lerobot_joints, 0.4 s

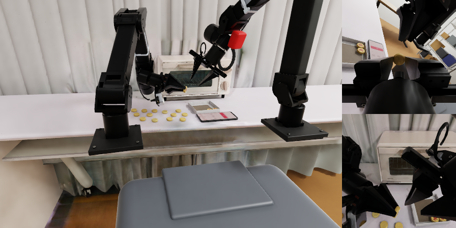R joints 22 89 56 -36 -29 38, 272 -38 160, 8 55 -83, 16 82 55, 39. L joints -15 141 91 -88 70 -74, 287 9 126, -46 -87 -19, -77 28 58, 25. Camera -470 174 352, 91 -14 -40, -15 -99 0
{"right_j1.pos": 22.3, "right_j2.pos": 89.5, "right_j3.pos": 56.1, "right_j4.pos": -35.8, "right_j5.pos": -28.6, "right_j6.pos": 38.1, "right_grip.pos": 47, "left_j1.pos": -15.5, "left_j2.pos": 140.9, "left_j3.pos": 90.7, "left_j4.pos": -87.6, "left_j5.pos": 70.2, "left_j6.pos": -74.4, "left_grip.pos": 29}

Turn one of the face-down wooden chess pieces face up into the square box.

{"right_j1.pos": 16.0, "right_j2.pos": 85.1, "right_j3.pos": 34.1, "right_j4.pos": 7.8, "right_j5.pos": -45.3, "right_j6.pos": 9.5, "right_grip.pos": 48, "left_j1.pos": -13.0, "left_j2.pos": 135.8, "left_j3.pos": 87.6, "left_j4.pos": -83.1, "left_j5.pos": 71.8, "left_j6.pos": -109.8, "left_grip.pos": 17}
